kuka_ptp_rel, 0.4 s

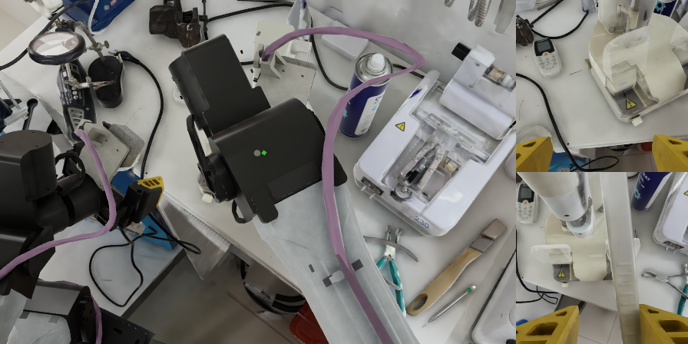R joints 52 102 114 -79 21 41, 284 42 298, 51 8 -86, 12 -99 -2, 36. L joints 17 33 28 -35 27 21, 229 221 175, 78 -24 -58, -29 -96 0, 66. Camera 46 -47 831, 35 15 -92, 41 -91 0

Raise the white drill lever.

R: PTP_REL {A1 2.09, A2 -2.70, A3 4.43, A4 -4.86, A5 0.81, A6 -0.20}
L: GRIP(66.3)
